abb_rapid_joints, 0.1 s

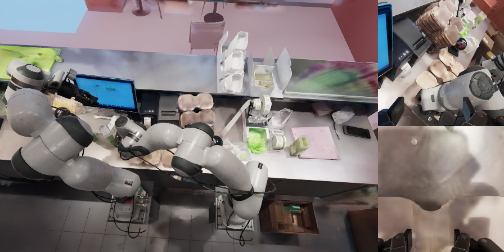R joints 70 45 -5 -93 5 136 -28, 284 314 35, 0 -2 -100, 100 0 0, 53. L joints -11 -8 54 -116 -30 76 87, 372 456 411, 1 -77 -64, -71 -46 54, 82. Camera -180 -33 1250, 47 2 -88, 6 -100 2
T_ROB_R: MoveAbsJ [70.4,44.7,-5.5,-93.3,4.8,136.4,-27.5], vmax, fine, tool0;
T_ROB_R: g_MoveTo 53.4;
T_ROB_L: MoveAbsJ [-10.9,-7.7,54.0,-115.5,-30.2,76.4,87.5], vmax, fine, tool0;
T_ROB_L: g_MoveTo 81.8;

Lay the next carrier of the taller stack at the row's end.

T_ROB_R: MoveAbsJ [70.1,46.9,-5.1,-90.9,5.5,137.5,-26.8], vmax, fine, tool0;
T_ROB_R: g_MoveTo 52.9;
T_ROB_L: g_MoveTo 82.0;
